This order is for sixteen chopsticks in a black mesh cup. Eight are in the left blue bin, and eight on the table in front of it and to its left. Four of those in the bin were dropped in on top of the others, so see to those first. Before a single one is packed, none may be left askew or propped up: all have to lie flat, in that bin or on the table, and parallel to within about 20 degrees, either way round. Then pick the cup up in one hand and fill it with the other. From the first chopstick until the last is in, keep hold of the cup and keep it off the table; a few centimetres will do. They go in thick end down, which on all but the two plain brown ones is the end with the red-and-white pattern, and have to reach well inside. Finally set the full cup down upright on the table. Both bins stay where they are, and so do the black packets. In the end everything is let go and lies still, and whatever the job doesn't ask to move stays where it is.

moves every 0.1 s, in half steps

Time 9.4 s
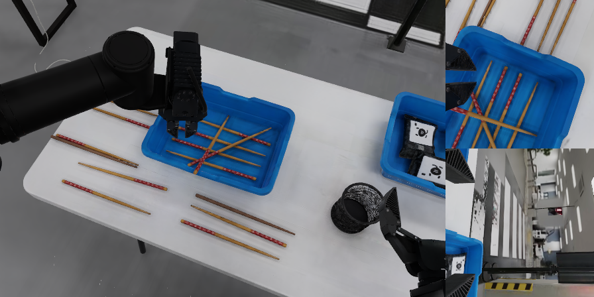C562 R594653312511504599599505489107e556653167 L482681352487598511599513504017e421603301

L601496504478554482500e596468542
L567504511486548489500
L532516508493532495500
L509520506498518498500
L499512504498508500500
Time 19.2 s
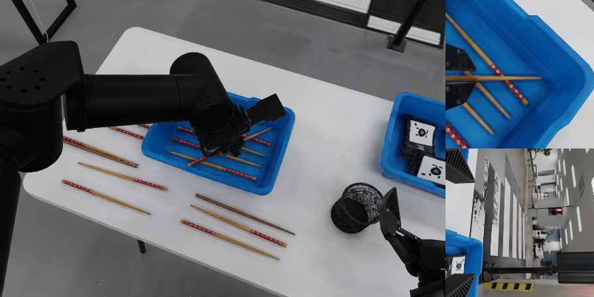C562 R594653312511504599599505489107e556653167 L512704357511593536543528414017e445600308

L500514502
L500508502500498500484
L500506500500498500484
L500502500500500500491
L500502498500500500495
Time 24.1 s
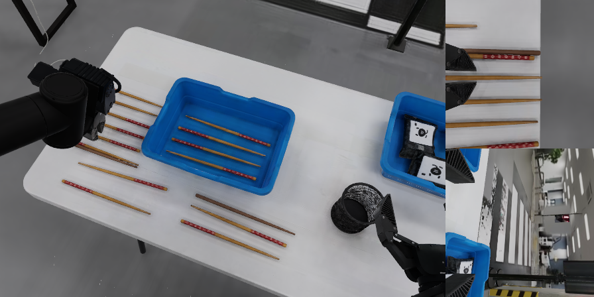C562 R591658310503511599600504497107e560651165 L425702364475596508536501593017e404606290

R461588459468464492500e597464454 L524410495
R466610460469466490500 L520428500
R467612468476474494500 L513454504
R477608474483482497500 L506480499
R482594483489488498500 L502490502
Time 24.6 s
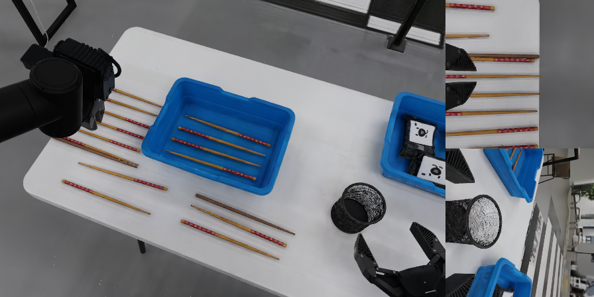C562 R584681302481530593598500520107e574646159 L428689363476597509536500593017e401601289

R490566490492494500500
R493540495496496499500
R498514500
R498506500
hold
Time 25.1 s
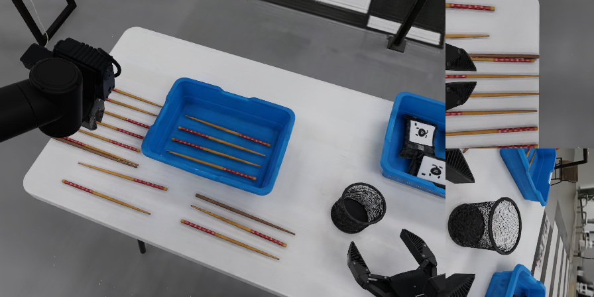C562 R583691300479534592597500522107e574647160 L428689363476597509536500593017e401601289

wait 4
R493510524
R485520548
R478524572
R478528582
R484518564
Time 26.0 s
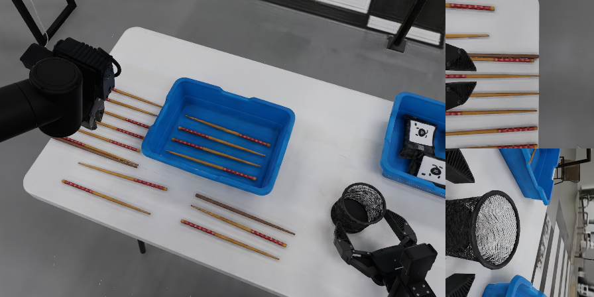C562 R579697314479534591597500523107e573651173 L428689363475596509536500593017e401601289

R490508543
R498504521500500502460
R497500507500500502460e511498506
R500498502500500500460e512496500
R500500500498500500460
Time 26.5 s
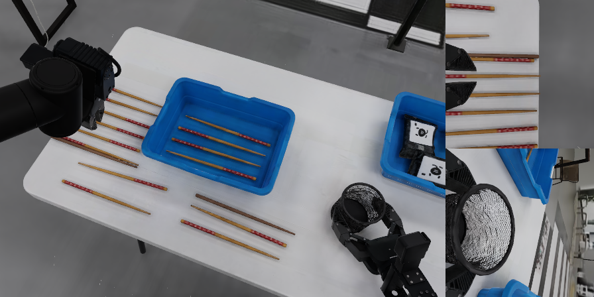C562 R578698318478534592597500523086e574652178 L428689363475596509536500593017e401601289

R500500500500500500460
R500500500500500500460
hold
hold
hold
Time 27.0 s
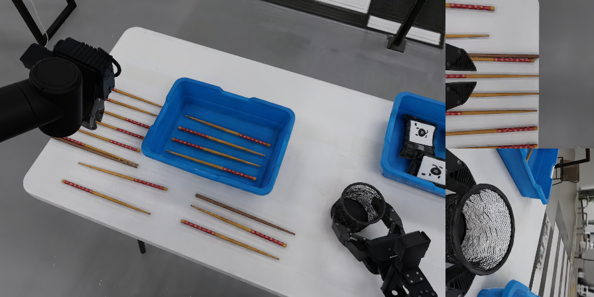C562 R578698318478534591597500523086e575652178 L428689363475596509536500593017e401601289

hold
R500486500
R500470500
R489448508498500509490
R479438516491500518490
R465452529489500525490
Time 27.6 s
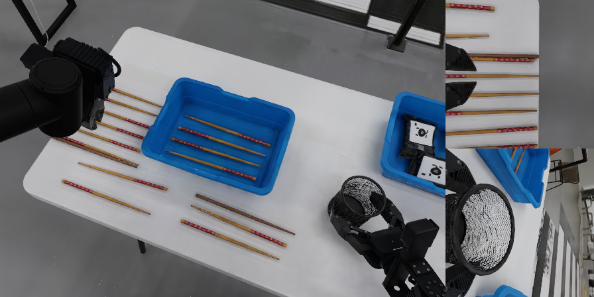C562 R574690320475538589597511523086e575652179 L428689363475596509536500593017e401601289

R459470539488500531490
R458484537486500531490e504504550
R466484535489502527490e509500547
R478490523493500516490
R485494515496498509490
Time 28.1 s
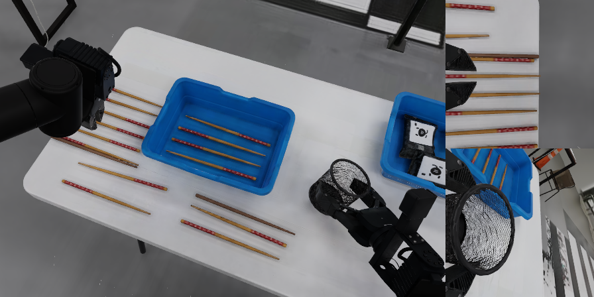C562 R566687326467540585592534520086e575653188 L428689363475596509536500593017e401601289

R494496509
R497496505
hold
hold
L500492500500512500500
L500484498500524500500
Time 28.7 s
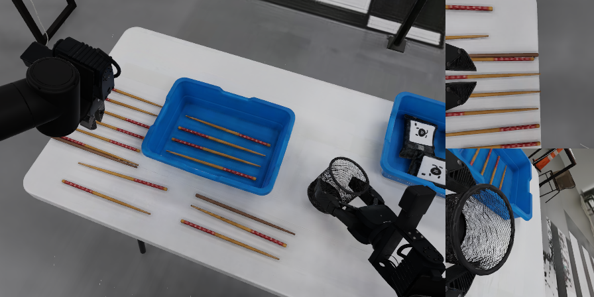C562 R565687327466541585591536520086e575653189 L428688363476597511541500591017e399600288

L502488487504544501500
L505496475509560502500
L504506460509564504500
L504510458507566505500
L506510456507568505500
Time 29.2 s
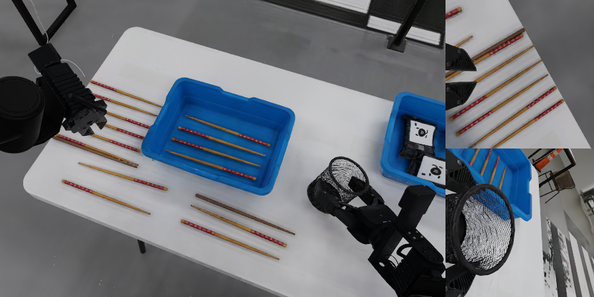C562 R565687327466541585591536520086e575653189 L430686358486594531584495554017e389592278

L504508458507566505500
L504510456507564505500
L504508458507566505500
L503510455505566505500
L504508456505564505500
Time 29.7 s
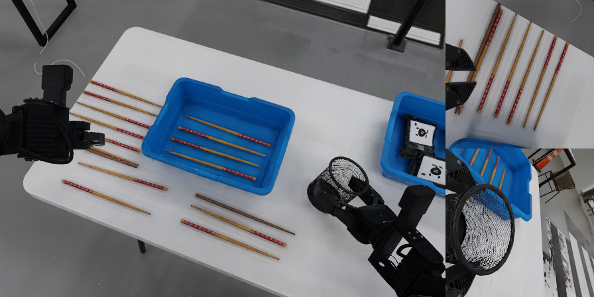C562 R565687327466541585591536520086e575653189 L433687350504590542600496500017e383584269

L504508456501564506500
L504508456498566509500
L504506460496566511500
L505504462496564511500
L507502464494564511500
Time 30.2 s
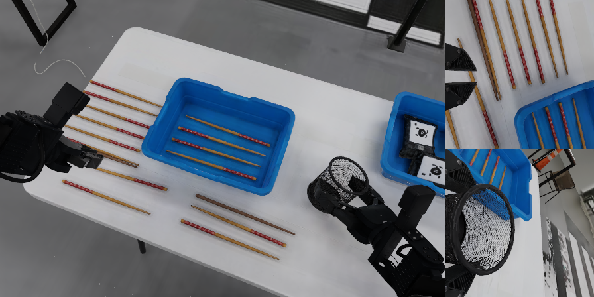C562 R565687327466541585591536520086e575653189 L434688340521592534580503441017e381580265

L507504462492564512500
L509504464492564512500
L508506460491564514500
L510506459491564514500
L510506459490566512500
